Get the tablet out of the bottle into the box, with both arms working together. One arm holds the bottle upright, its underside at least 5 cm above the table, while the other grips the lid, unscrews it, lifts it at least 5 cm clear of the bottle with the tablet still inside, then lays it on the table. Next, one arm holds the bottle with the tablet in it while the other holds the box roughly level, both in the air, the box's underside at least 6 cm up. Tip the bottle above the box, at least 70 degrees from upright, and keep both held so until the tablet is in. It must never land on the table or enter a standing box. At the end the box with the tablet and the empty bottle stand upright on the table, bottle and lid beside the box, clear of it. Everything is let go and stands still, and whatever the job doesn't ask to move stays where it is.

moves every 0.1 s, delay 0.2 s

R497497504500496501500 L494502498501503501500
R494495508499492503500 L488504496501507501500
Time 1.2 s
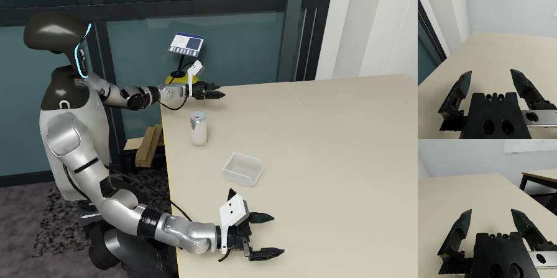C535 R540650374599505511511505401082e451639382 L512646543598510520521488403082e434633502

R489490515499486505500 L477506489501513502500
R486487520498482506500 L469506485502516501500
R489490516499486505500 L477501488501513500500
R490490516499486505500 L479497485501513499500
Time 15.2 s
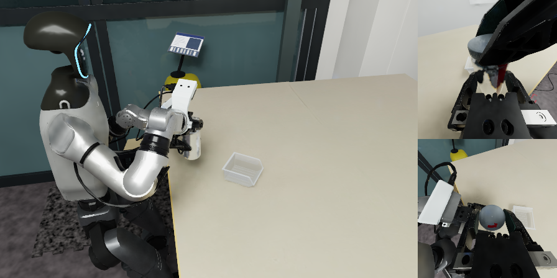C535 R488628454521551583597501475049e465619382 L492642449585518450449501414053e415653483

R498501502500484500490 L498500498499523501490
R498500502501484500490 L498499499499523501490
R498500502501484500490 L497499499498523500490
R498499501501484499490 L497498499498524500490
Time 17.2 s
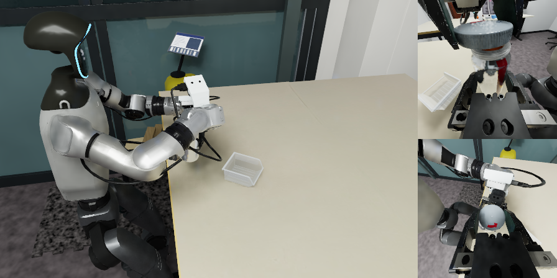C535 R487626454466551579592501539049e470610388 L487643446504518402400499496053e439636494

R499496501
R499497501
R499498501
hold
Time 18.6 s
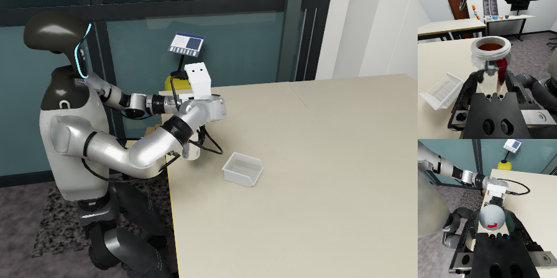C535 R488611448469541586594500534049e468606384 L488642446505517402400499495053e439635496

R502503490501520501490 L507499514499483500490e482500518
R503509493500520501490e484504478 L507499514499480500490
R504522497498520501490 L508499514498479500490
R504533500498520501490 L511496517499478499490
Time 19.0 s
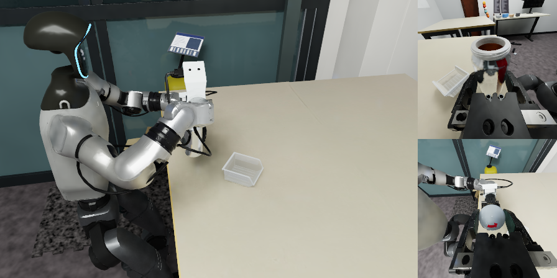C535 R489609444491539592600501510049e464607376 L490644451523518404403499477053e434635500

R503541504497517501490 L510496517499479499490
R503540505497514499490 L509496516499481499490
R503536505497511499490 L508496514499484499490
R503536506497510499490 L508496514499484499490
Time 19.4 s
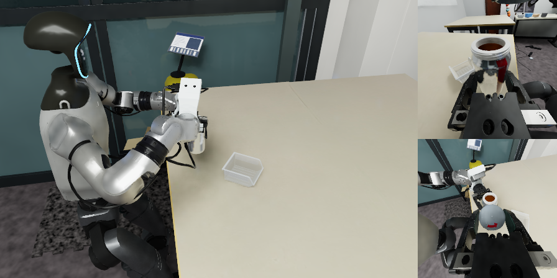C535 R490623444510543590599502488049e459612371 L493643457546518413412499453053e427637503

R504540506497510500490 L507498515500483500490
R504539506497510500490 L507498515500484500490
R504540505496510500490 L507498515500484499490
R504541505496510499490 L507499516500483499490
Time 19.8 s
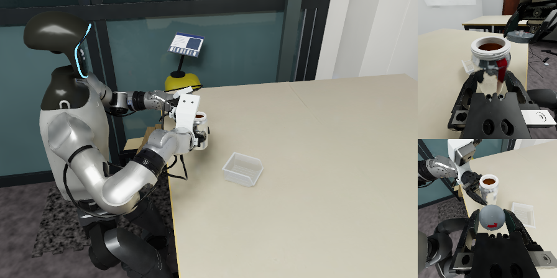C535 R490635447519545587597503477049e458619372 L496643462562518423422499437053e422638504

R503541504496509500490 L506499516500484500490
R503541504497508499490 L507498516500484500490
R502541504497507500490 L507498516500484500490
R503540502497506500490 L506499515500485499490
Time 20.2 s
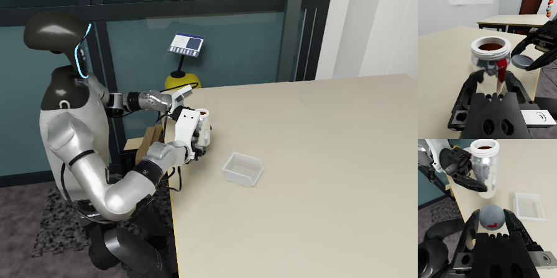C535 R491648449528548583594502467049e456626374 L499643467575518436436499424053e419640504

R502528501498504499490 L503500510500490499490
R501523500498502499490 L502500508500492500490
R499522500 L502500507501493500490
R498522500499501500490 L501500506500494500490
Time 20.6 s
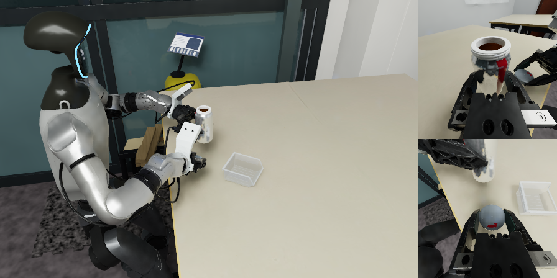C535 R492658449532550580592501462049e454631376 L500643470583517447446499416053e418641503

R497519500 L501501505500495500490
R497516501 L500501504500496500490
R497514501 L500501504500496500490
R496513500 L500501504500497500490
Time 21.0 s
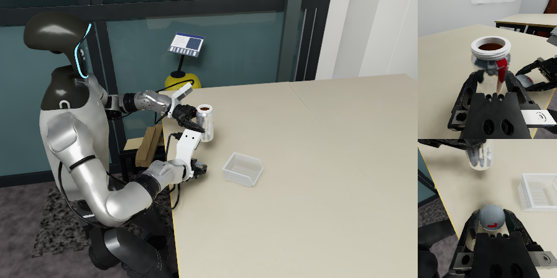C535 R493664449534550579592501460049e453633377 L501642472586518452452499413053e417641503

R496513500 L500501504500497500490
R496513501499500500490 L500501504500497500490
R495511501 L500501503500497500490
R495508501 L500501502
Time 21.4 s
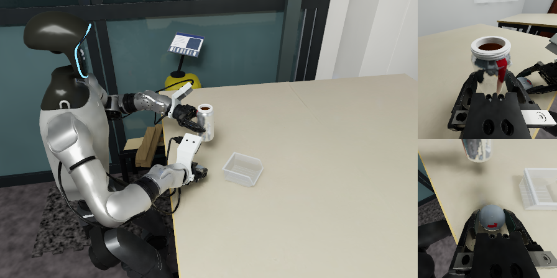C535 R493667449535550579591500460049e452635377 L501642473587518455454500411053e417641503

R496506500 L499501502
R496505501 L499501502
R496504501
R495504501
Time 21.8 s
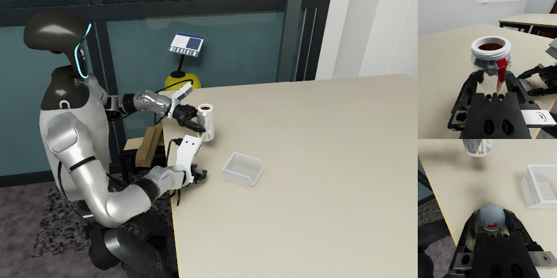C535 R493668449535551579591500459049e452635378 L501643473588518456455499411053e417642503

R496503500
R497502501
hold
hold
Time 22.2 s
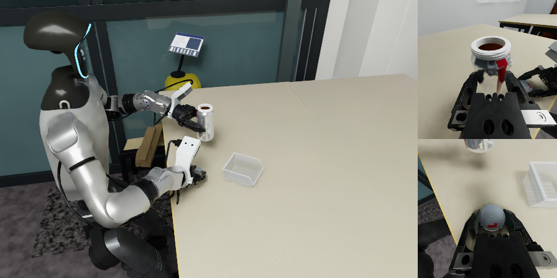C535 R492669449534551579592500460049e451635378 L501643473588518456456499410053e417642503

hold
hold
R500500500500500500517
R500500500500500500517
R500500500500500500514
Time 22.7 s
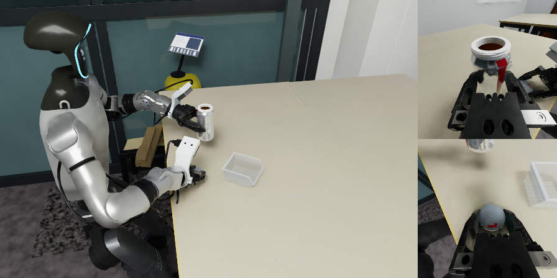C535 R491670450534551579592500460051e451636378 L501643474588518456456499410053e417642503

hold
hold
hold
hold
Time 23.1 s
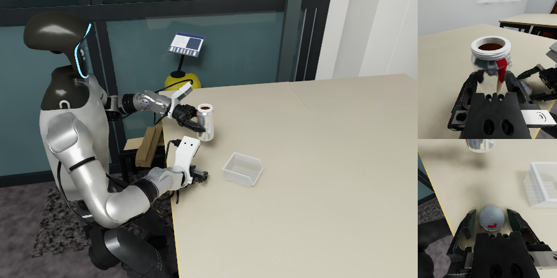C535 R491670450534551579592500460065e452634378 L501643474588518456456499410053e417642503

R502482500498501500500
R504464499495501501500
R508453498493501502500
R511453497491502502500
R521469495490503503490
R527483493489503504490
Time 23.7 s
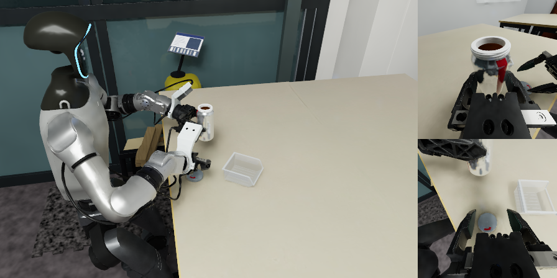C535 R494657450536555575591496460065e457630378 L501643474588518456456499410053e417642503

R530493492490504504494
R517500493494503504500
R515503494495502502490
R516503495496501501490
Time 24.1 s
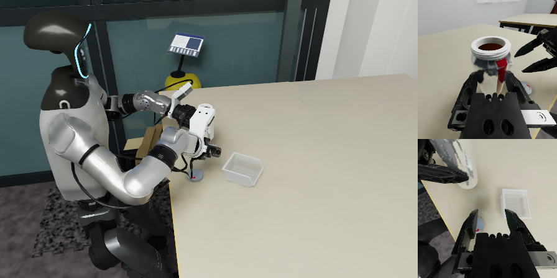C535 R503650449536565567590493458055e464622383 L501643474588518456456499410053e417642503

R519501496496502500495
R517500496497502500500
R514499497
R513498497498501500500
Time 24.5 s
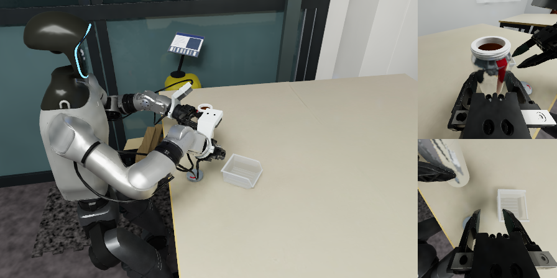C535 R507652448536568564590493457046e466620385 L501643474588518456456499410053e417642503

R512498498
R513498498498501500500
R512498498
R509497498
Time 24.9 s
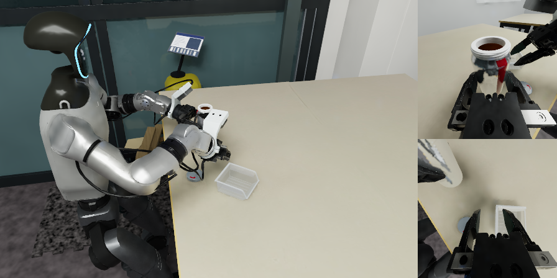C535 R510652447535570562590492457046e467618387 L501643474588518456456499410053e417642503

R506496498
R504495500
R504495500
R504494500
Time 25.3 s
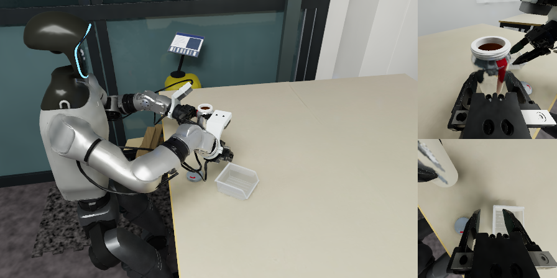C535 R512653447535571561590492457046e468618388 L501643474588518456456499410053e417642503

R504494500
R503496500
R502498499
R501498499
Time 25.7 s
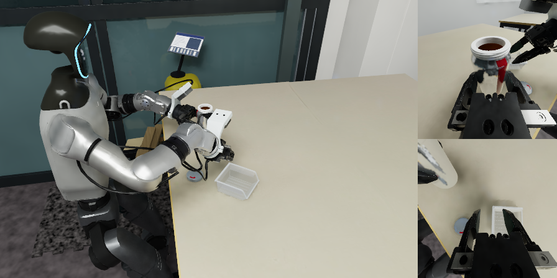C535 R512652447536570561590492457046e468617388 L501643474588518456456499410053e417642503

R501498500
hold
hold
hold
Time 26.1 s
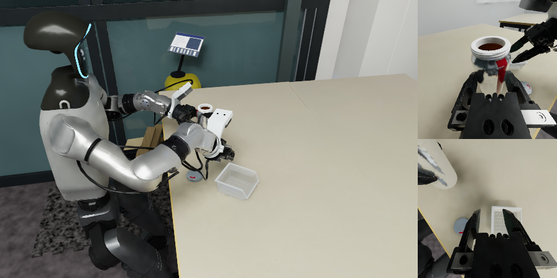C535 R513652447536570561590492457046e468618387 L501643474588518456456499410053e417642503

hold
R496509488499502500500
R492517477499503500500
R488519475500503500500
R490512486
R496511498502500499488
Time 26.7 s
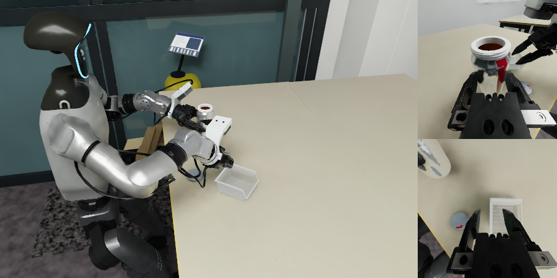C535 R511657439538572558588491454046e466619384 L501643474588518456456499410053e417642503

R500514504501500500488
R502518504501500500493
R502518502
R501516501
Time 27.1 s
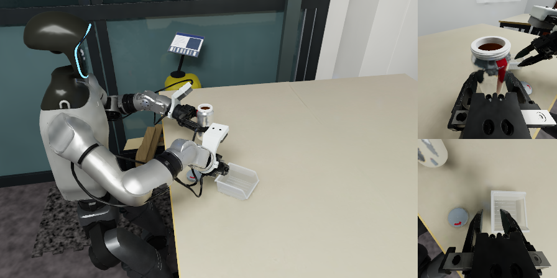C535 R510659440538570560588492453035e464622382 L501643474588518456456499410053e417642503

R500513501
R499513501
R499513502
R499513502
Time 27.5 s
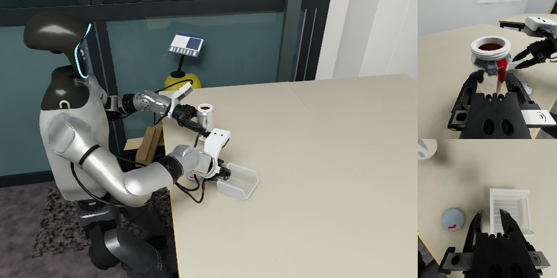C535 R512664440540570560588491453035e464624383 L501643474588518456456499410053e417642503

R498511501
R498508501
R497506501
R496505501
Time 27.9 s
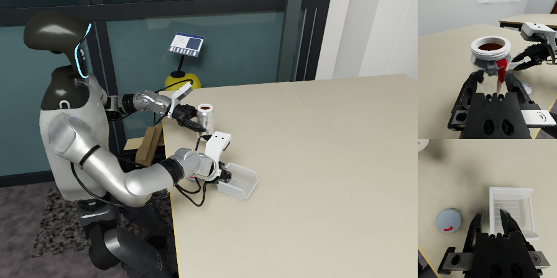C535 R512666440540570560588491453035e463625384 L501643474588518456456499410053e417642503

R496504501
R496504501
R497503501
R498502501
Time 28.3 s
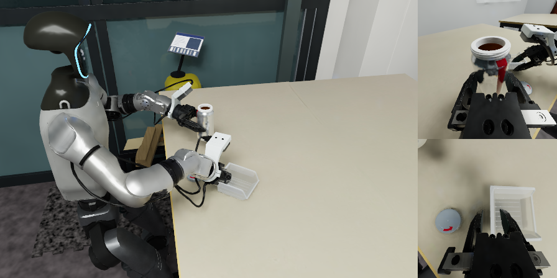C535 R512667440539570560588491453035e463625384 L501643474588518456456499410053e417642503

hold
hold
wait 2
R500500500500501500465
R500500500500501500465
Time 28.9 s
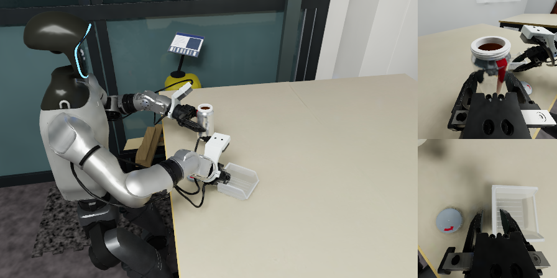C535 R511667440539570560588491453035e463625384 L501643474588518456456499410053e417642502

R500500500500501500480
R500500499499501500492
R501500499499500500492
R501500499500500500492
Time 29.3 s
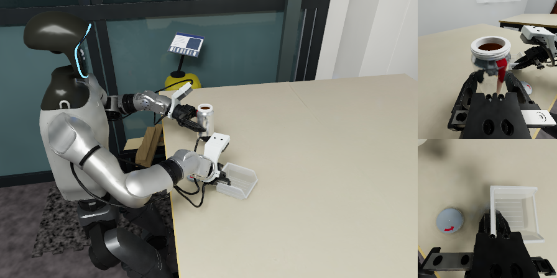C535 R511667441539570560588491453008e463625384 L501643474588518456456499410053e417642503

R500494500500499500492 L501499501503502499490
R498488500500497500492 L502498503506503498490
R494477502500493500492 L504495506513507497490
R491467505501489500492 L505493507517509496490
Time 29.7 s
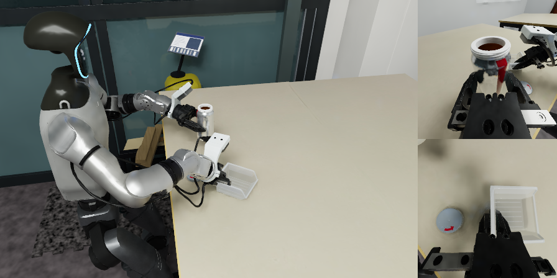C535 R511667440538571559588491454008e464624383 L501642474588518456454502411053e417641503

R488468507501487500492 L506493507519511495490
R485473507501486500492 L507495505519511495490
R483478507501486500492 L508495505520511494490
R482482506500486500492 L508495504520512494490
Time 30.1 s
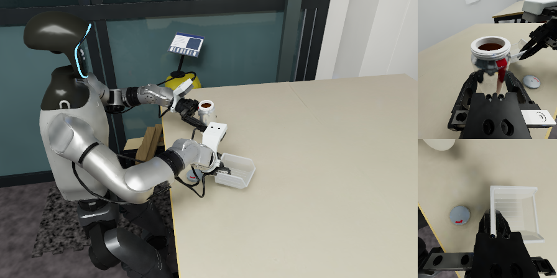C535 R508657441530571564594491466008e465619382 L503639475582523448444522420053e421636507

R481485507500486500492 L508495503519512493490
R481487507500486500492 L508495501519512493490
R481489508501486499492 L508495500519512493490
R481490508501486499492 L509495499519512493490
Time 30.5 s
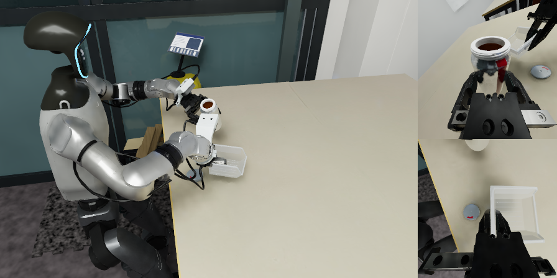C535 R502652443519571568598492480008e465616380 L506637475577528443436541435053e425631508

R481491507501486498492 L510495497518512492490
R482492507500486498492 L510495495517512492490
R482492506500486498492 L511495491517513492490
R482492506500486499492 L511495491516513492490
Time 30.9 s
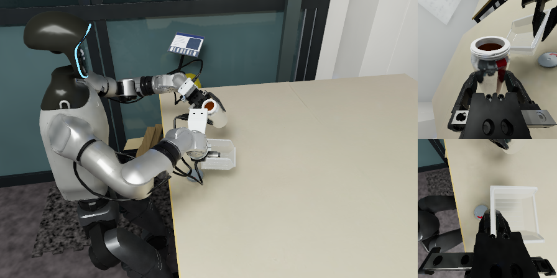C535 R494649446506570571600493498008e465614380 L509635473569536437432561460053e432627507

R488494504501491499492 L508497495511508494490
R491495504501493499492 L506498495509507495490
R492495503500493498492 L506497494508507495490
R492496503500493499492 L507494493508507495490
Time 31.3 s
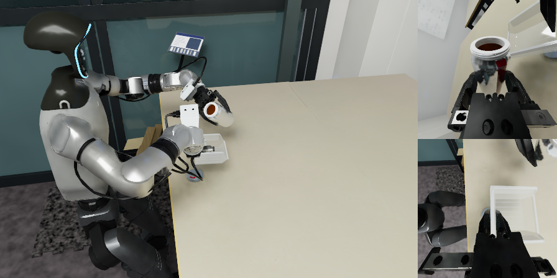C535 R489648448497570572599493510008e465613380 L511634470564540435433571478053e438624505

R493496503500494499492 L507496495507505496490
R496497502500496499492 L505496497505503497490
R496497502501496498492 L505496497504503497490
R495496503501495498492 L505495496504504497490
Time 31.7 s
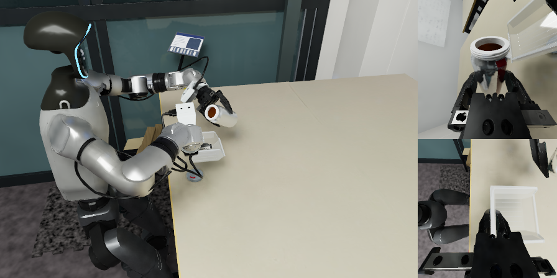C535 R486647448493570571598493517008e466613380 L513633467561543433435575490053e441622503

R494496503501495499492 L505495494504504496490
R496497501500496499492 L504496496504503497490
R498497501 L503496498502501498490
R500498501 L503495500
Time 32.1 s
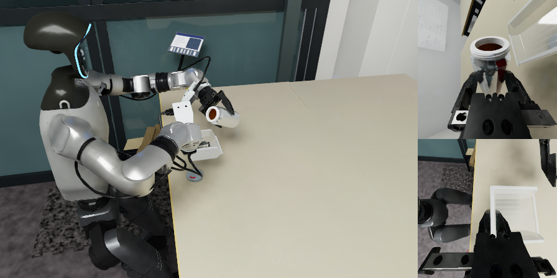C535 R484646449489570571597493522008e466612380 L514633465558545432437578498053e443621501

R501498501 L502496501
R502498501 L502495501
R501499500 L502495501
L502496501
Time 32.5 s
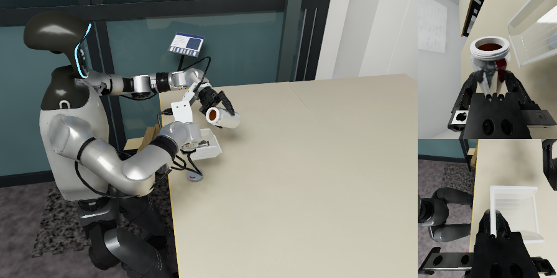C535 R484646449489570571597492523008e466612380 L514633465558545433438578498053e444621501

L501497501
hold
hold
hold
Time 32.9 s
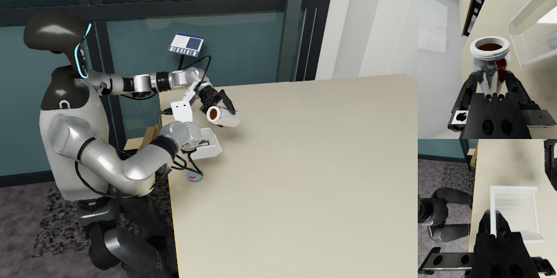C535 R484646449489570571597492524008e466612380 L515632465559545433438578498053e444620501

hold
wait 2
L501499497505504495490
L501499494510508489490
L501500494513510485490
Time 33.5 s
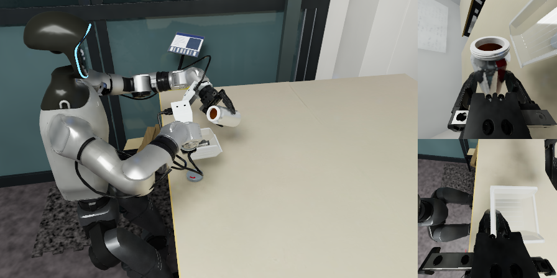C535 R484646449489570571597492523008e466612380 L515631464559544432439579499053e444620501

L500503492514511485490
L500502492514512485490
L501501491514512485490
L500501492514512485490
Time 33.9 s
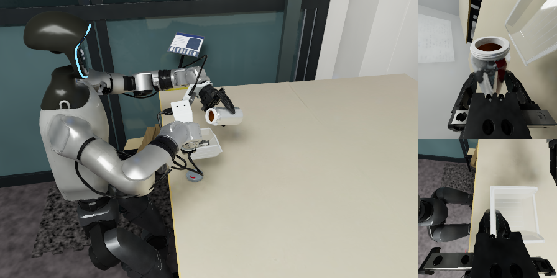C535 R484646449489570571597492523008e466612380 L515630462558544432454587516053e446618500

L499501492513512485490
L498500492512512485490
L498499491512512485490
L497498491512512484490
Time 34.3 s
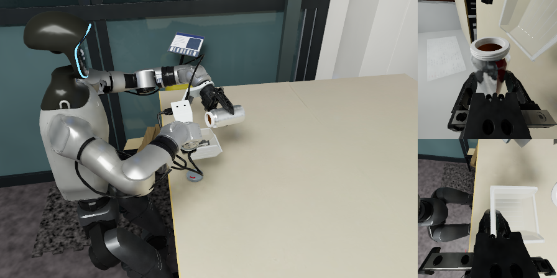C535 R484646449489570571597492523008e466612380 L515628459557543430476590536053e448614498

L497497490511512484490
L496497491510512483490
L496497492510512483490
L494496492509512482490
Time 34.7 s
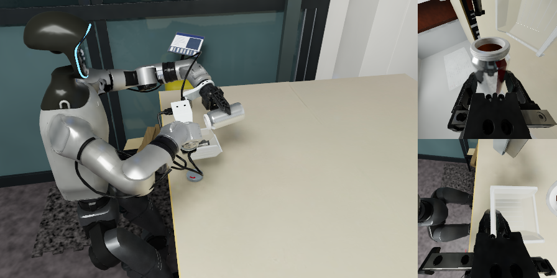C535 R484646449489570571597492523008e466612380 L514625455554540426504587550053e450611497

L494496493508512482490
L493495494507512481490
L494497495507511481490
L493495495505510480490
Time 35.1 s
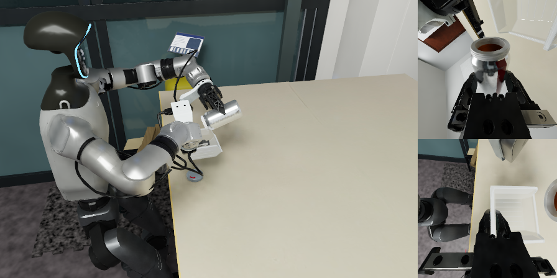C535 R484646449489570571597492523008e466612380 L512623452550535421530578554053e449610498

L493496495504510480490
L492496496502510481490
L493496498502508483490
L494498500501506486490
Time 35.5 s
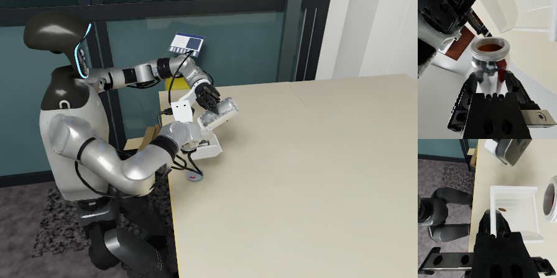C535 R484646449489570571597492523008e466612380 L509620450547528416552568552053e447610500

L495498500501505486490
L495498499500505486490
L495498500500505486490
L497498500500503490490
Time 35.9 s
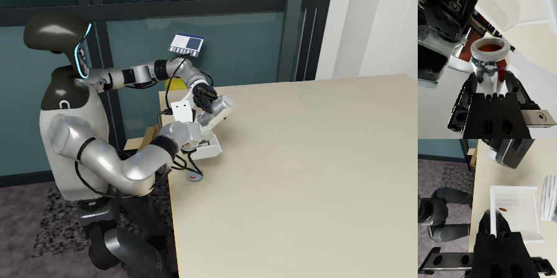C535 R484646449489570571597492523008e466612380 L506619449544520412568557547053e445612502

L499500501501501495490
L501501502
L502502503
L502502503
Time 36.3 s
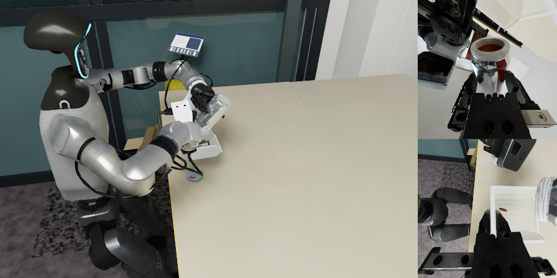C535 R484646449489570571597492523008e466612380 L505618448541516410575549543053e444613503

L502502503
L502501503
L502501502
hold
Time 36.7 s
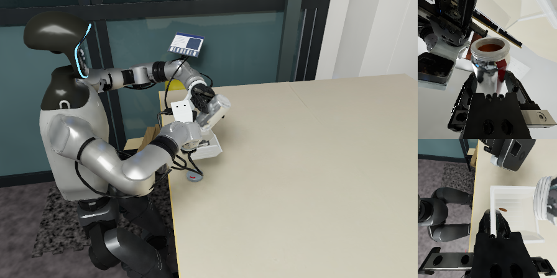C535 R484646449489570571597492523008e466612380 L505618448542516411575549544053e444613503

hold
hold
hold
R502501499500501500492 L502500503497495506490
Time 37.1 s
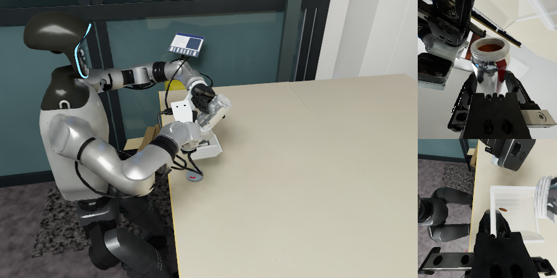C535 R484646449489570571597492523008e466612380 L505619449542517411575549545053e444613503

R504502497500502500492 L504501506495491512490
R507504494500504500492 L503500507492489517490
R510505491500506500492 L504499508491488518490
R512505490500507500492 L504499508490488518490
R514504490501507499492 L503498507489488517490
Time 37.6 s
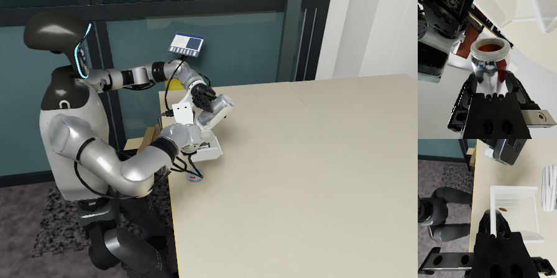C535 R485647447490570571598493520008e465613379 L507620452552518416559563550053e443614504

R513505490501507499492 L503498507489488517490
R513505490500507499492 L503497507489488516490
R513504490500506499492 L504497507488488516490
R514504490500506499492 L504497507487488515490
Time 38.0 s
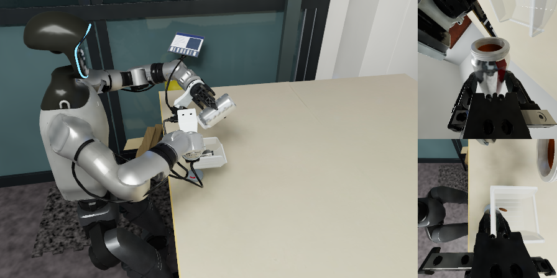C535 R488650444495570571599493513008e464614377 L509620455560520422539577550053e441616505

R514505490501507499492 L504499506487488515490
R513505490501507499492 L504500506486488515490
R513505490501507499492 L504502504485488515490
R514504490500507499492 L504503502485489515490
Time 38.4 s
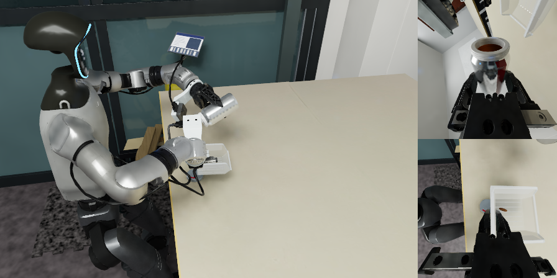C535 R492652440501570571600494505008e462614376 L511621458569522431513590542053e440619506

R514504490500507499492 L504504500484490514490
R514505489500507499492 L504505499483491514490
R513505489500507499492 L504508498483491513490
R513505489500506498492 L504508497482492513490
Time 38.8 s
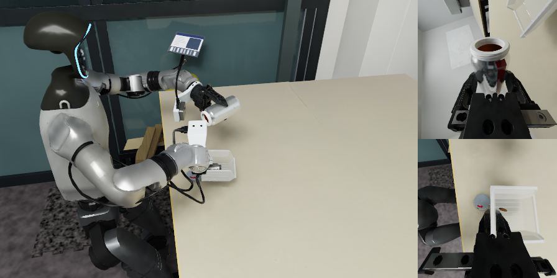C535 R496655437506570571600494498008e461615374 L513624460575523438492596525053e438623505

R513505489500506498492 L504510497482492513490
R514505489501507499492 L503511495482493513490
R513505490501507499492 L503512495482493512490
R512506490500506499492 L503511495482493512490
